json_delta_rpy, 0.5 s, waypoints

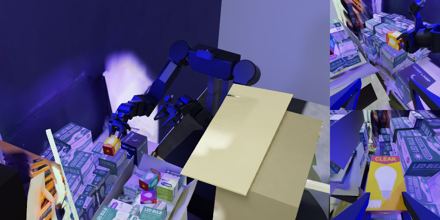R 766 -166 265, 85 21 -49, 25 -97 1, 37. L 594 -16 333, 84 -39 -37, -42 -91 -2, 74. Base. Camera 1800 866 1427, -67 -48 -56, -58 82 0

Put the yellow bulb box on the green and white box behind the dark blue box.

{"right": {"position": {"x": 1.7, "y": -4.8, "z": -27.2}, "rotation": {"roll": -0.1, "pitch": 0.9, "yaw": -2.8}, "grip": 0.32}, "left": {"position": {"x": -41.8, "y": 8.9, "z": -25.1}, "rotation": {"roll": -0.2, "pitch": 0.6, "yaw": 0.0}, "grip": 0.75}, "base": {"forward": -0.2, "left": 0.0, "turn_left": 0.0}}
